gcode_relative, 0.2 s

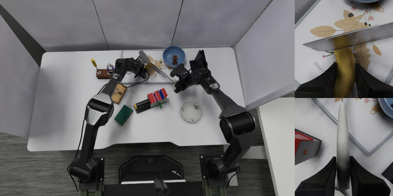R 413 -148 94, 19 28 -94, 71 -70 -7, 19. L 535 34 35, 28 -42 -86, -84 -54 -1, 28. Camera 59 30 998, 30 -1 -95, -2 -100 0

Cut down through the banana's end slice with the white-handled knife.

T1 G91 G1 X0.2 Y0.1 Z-6.8 A0.0 B0.0 C0.0 S0.0
T2 G91 G1 X0.0 Y0.0 Z0.6 A0.0 B0.0 C0.0 S26.7
